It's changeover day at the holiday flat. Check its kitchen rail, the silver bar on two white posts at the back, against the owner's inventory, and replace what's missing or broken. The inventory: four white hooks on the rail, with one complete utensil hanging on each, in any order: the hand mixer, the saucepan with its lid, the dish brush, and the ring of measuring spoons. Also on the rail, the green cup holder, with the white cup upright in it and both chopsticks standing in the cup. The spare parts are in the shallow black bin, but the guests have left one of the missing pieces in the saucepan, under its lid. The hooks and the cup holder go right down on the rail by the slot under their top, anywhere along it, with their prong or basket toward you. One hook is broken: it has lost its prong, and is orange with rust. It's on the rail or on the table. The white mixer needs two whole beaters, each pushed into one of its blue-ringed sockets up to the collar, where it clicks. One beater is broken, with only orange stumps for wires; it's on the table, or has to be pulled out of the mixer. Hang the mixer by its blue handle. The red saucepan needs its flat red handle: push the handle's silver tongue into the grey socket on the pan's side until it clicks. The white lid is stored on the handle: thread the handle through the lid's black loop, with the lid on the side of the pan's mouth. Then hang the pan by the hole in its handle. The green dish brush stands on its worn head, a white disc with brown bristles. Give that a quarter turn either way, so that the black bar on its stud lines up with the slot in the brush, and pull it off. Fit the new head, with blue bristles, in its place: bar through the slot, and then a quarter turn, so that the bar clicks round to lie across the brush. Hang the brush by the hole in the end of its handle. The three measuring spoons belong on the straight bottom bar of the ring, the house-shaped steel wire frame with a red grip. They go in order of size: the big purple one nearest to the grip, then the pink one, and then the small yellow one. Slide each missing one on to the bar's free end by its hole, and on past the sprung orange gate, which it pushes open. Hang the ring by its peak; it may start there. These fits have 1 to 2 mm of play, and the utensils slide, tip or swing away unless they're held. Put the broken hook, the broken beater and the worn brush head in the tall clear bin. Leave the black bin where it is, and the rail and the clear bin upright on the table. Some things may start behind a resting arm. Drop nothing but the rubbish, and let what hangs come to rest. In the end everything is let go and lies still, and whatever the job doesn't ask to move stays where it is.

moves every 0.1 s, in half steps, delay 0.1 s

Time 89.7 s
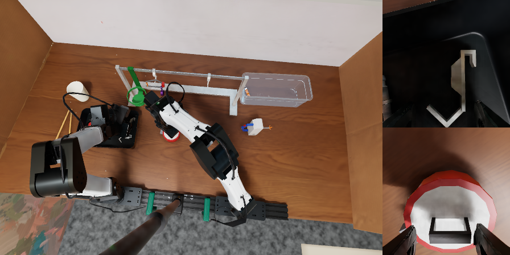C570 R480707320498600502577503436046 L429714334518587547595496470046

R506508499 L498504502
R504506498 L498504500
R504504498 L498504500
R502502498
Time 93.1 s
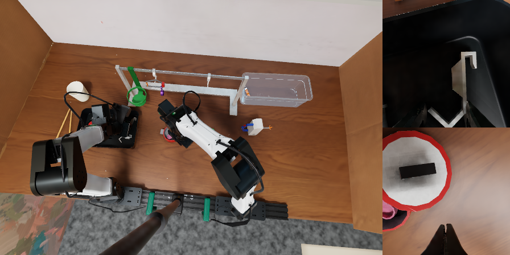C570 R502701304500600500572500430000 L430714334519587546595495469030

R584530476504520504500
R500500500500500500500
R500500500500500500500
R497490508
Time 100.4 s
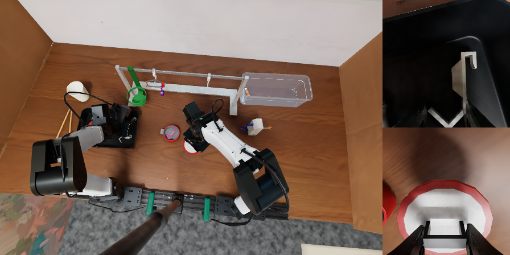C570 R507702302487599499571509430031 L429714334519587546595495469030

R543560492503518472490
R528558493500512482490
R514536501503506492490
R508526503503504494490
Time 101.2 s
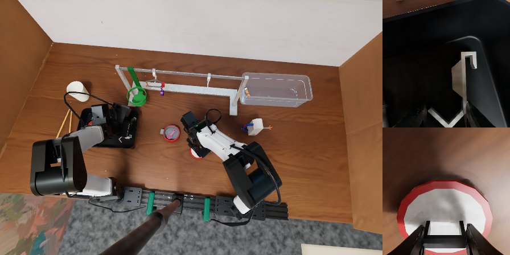C570 R512713300499600500567501425031 L429714334519587546595495469030

R504500502
R504500502
hold
hold
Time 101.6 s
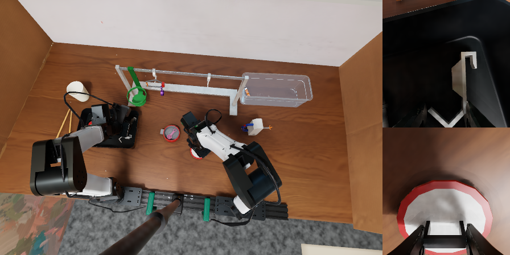C570 R513714300500600501566500425031 L429714334519587546595495469030

hold
hold
hold
R498498502500500502520 L499456512506500501490
R498498502500500502520 L496412526514498503490
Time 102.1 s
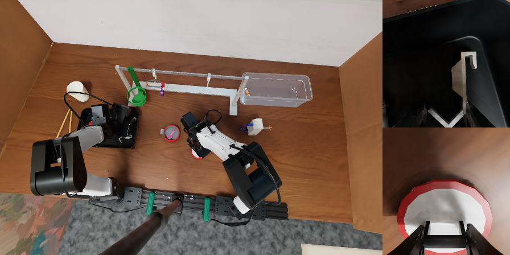C570 R513714300501600501566500425033 L429714333518587545595496470030

R500498500500500502517 L494374525518498500490
L499346528526500496490
R491466511507500505500 L538354500535518507490
R484434524511500509500 L579376467542536520490
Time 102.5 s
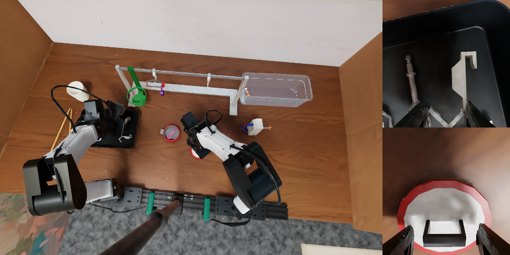C570 R513714300501600501566501425049 L425700330510589545597502474030

R483406530509504513500 L619402465552556537490
R483390534507508515500 L638430471557566551490
R472392547487524531500 L639448485558568561490
R463396560466540547500 L633456486559566569490
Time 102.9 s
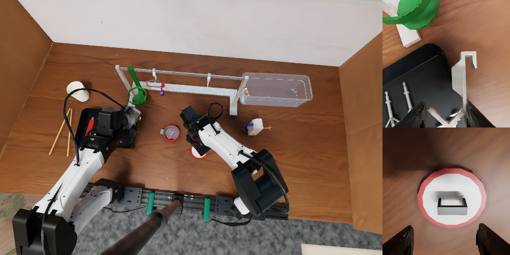C570 R512699303497600501563503422049 L447687325509575565577537448030

R451388581456554564500 L629460488561566575490
R445386579451558575500 L627464488564568580490
R445384575453558579500 L625470484564568586490
R444384571455556578500 L623472479565570590490
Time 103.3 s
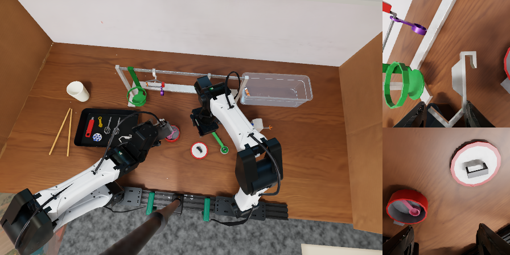C570 R508681316466593485535498406049 L471682324513551585534578448030

R439436538467538559500 L608480474563568591490
R434484508478522542500 L596492469561568591490
R449504493482510526500 L561510466545554576490
R468510485481506516500 L537520466530544562490
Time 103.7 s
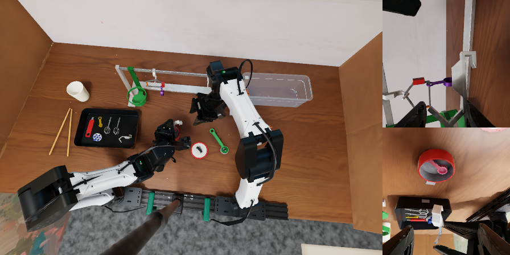C570 R501675321445581482521493402049 L486680322523528593487596474030

R481504492487504511500 L524512474516532539490
R486506495491502507500 L526502479508526519490
R488506497493502507500 L530494481503522506490
R488506497493500507500 L531492483500520500490
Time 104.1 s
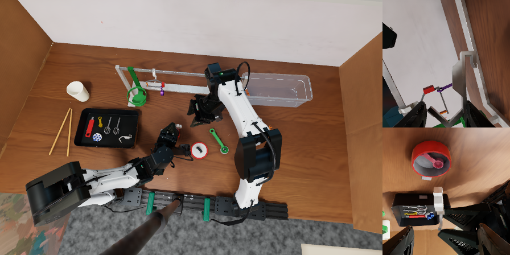C570 R500675321443580481519491402049 L485683320524527593468593481030

R488506497493500507500 L531492483500518496490
R487504495493500507500 L533492483499518494490
R490504497494500505500 L529492485499518492490
R494500497 L521494488499514494490
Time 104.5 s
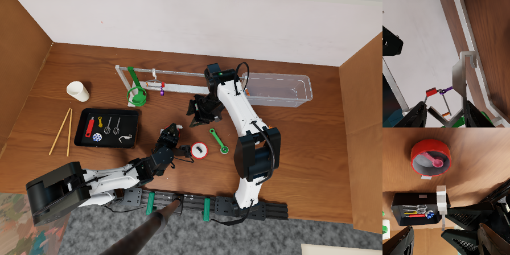C570 R499676320442579480520490402049 L487682319527527592467593483030

L515494491500510496490
L510494495500506496490
L504494500
L500496500
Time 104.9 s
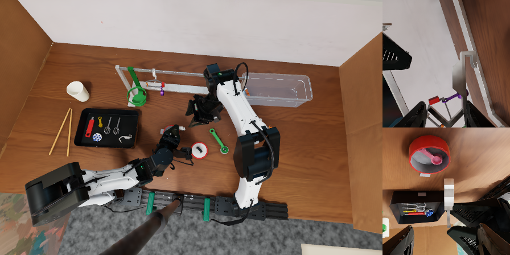C570 R499676320441578479520489403050 L489682318532527591467593484030

L498496502
hold
hold
hold
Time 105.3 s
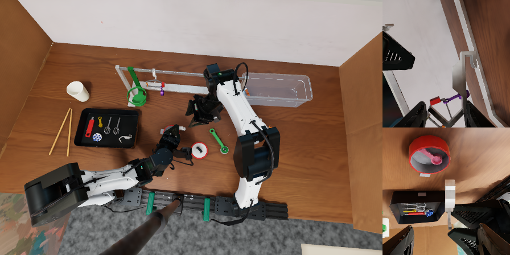C570 R499676320441578479520489403050 L489682318532527591467593484030

R494512497500502500491
R485524491502502498491
R478532484
R476526480504504498500
R481516486504506498500
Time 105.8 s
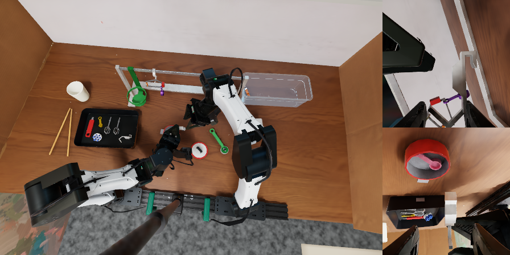C570 R495683319441578479520488403041 L489682318532527591467593484030

R487502489504506498500
R489490495506504499500
R490490497508502501500
R494484499510502501500
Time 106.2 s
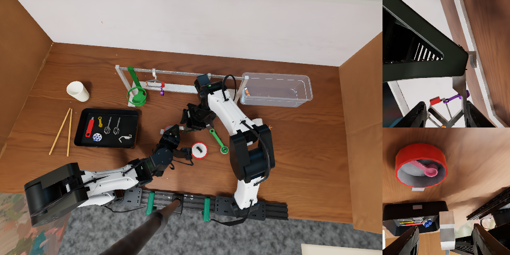C570 R492687317442578478518486403041 L489682318532527591467593484030

R498480498508502501500
R500474502508502501500
R500474504510500501500
R500474504510500501500
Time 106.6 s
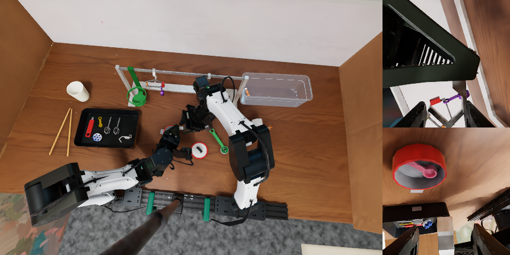C570 R492688316442578478517485403041 L489682318532527591467593484030

R502474504510500503500
R502478504510500501500
R502490504
hold
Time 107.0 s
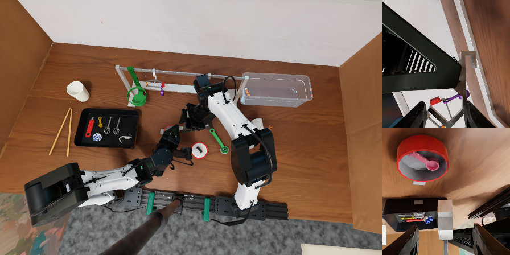C570 R491684317440578482517490402041 L489682318532527591467593484030

R504506500
R502504500
hold
hold
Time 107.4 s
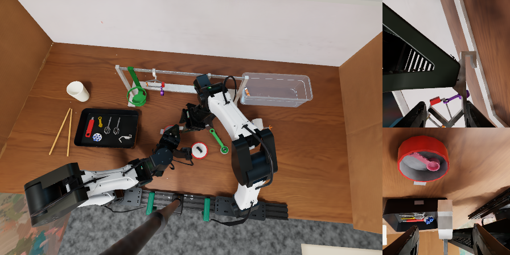C570 R492685317441579482517490402041 L489682318532527591467593484030

hold
R500500500500500500460
R500500500500500500460
R500500500500500500485
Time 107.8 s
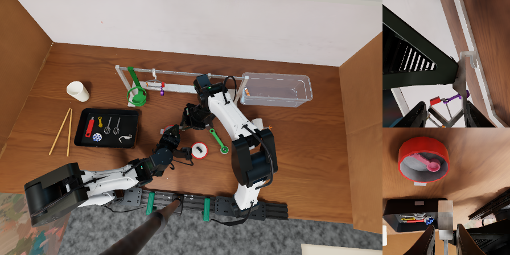C570 R492685316441579481517490402010 L489682318532527591467593484030

R500500502500500500491
R500500502500500500491
R500500502500500500491
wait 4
L500500500500498500514
L500500500500498500514
L500500500500500500512
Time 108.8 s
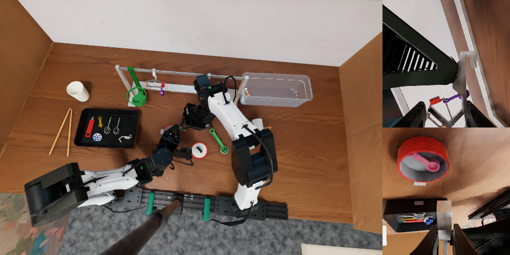C570 R492685316441579482517490402010 L489682318532527591468593484042

hold
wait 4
L495490490502498498500
L490480479
L483476463
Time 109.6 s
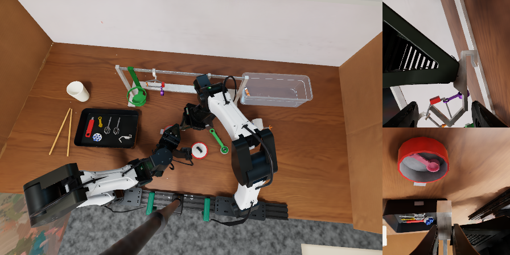C570 R492685317441579482517490402010 L489681317533527591468593484042

L478480454502496496500
L478496456500496498500
L476510462498494502500
L480512478498494502500
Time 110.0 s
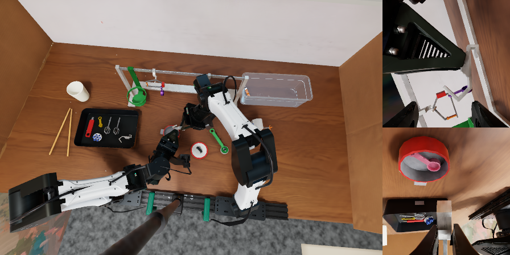C570 R492684317441579482517490402010 L487678309535527590468593485042

L485508491500494500500
L488506499500494500500
L490508499
L490510497
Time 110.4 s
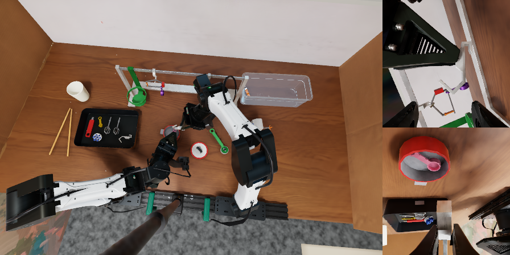C570 R492684317441579482517490402010 L486678308534527590469594484042

L492508497
L494508499
L496504500
L498504500
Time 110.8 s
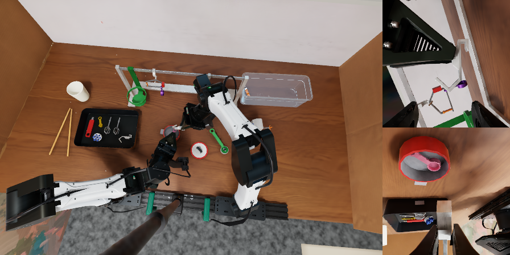C570 R492684317441579482517490402010 L485678308532527591468593484042

hold
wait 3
R513502513516494497491 L497490506496498496500
R526502524531488493491 L493480513491494493500
R546502542563474486491 L473480515479490490500
